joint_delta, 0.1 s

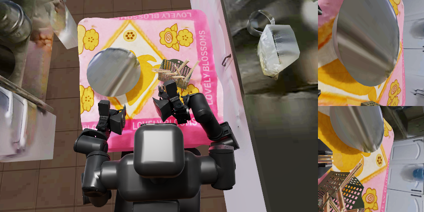R joints -13 -18 20 -140 -93 71 -76, 406 -32 208, 78 33 -53, 36 -93 -4, 10. L joints 24 11 12 -161 31 83 8, 365 220 120, 82 -13 -56, -15 -99 1, 105. Camera -4 -8 1244, 29 0 -96, -5 -100 -1

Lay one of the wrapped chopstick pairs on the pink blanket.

R402451554584386495485490
